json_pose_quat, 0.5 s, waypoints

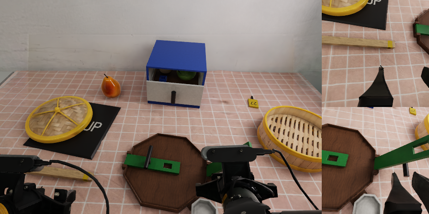R 227 -128 103, 69 -23 -69, -11 -97 22, 27. L 190 248 103, 61 -12 -78, -10 -99 7, 65. Camera 15 33 510, 74 -1 -67, -1 -100 1
{"right": {"position": [0.227, -0.128, 0.103], "rotation": [0.124, 0.919, -0.007, 0.375], "gripper": 0.027}, "left": {"position": [0.190, 0.248, 0.103], "rotation": [0.052, 0.943, -0.036, 0.325], "gripper": 0.065}}

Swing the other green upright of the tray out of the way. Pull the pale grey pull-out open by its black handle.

{"right": {"position": [0.284, -0.079, 0.116], "rotation": [0.085, 0.933, -0.003, 0.349], "gripper": 0.041}, "left": {"position": [0.213, 0.195, 0.098], "rotation": [-0.017, 0.960, -0.121, 0.252], "gripper": 0.032}}
